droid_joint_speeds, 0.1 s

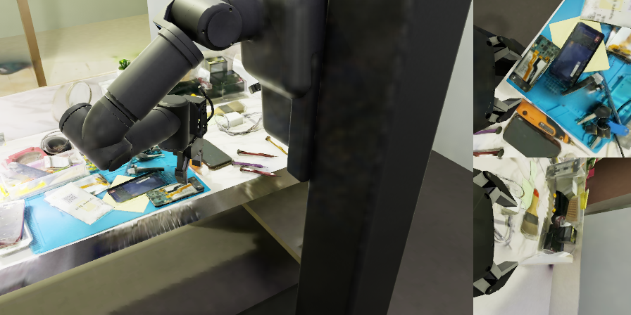R joints 11 -8 1 -123 -5 53 6, 457 -219 109, 80 13 -59, 17 -99 0, 107. L joints -2 56 -53 -131 119 -10 83, 208 180 41, 0 1 -100, 62 -79 0, 84. Camera -776 635 807, 71 -44 -55, -52 -85 0

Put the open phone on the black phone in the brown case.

[0.00, 0.00, 0.00, 0.00, 0.00, 0.00, 0.00, 0.00, 0.38, -0.25, 0.19, -0.07, -0.31, -1.13, 0.12, 0.20]
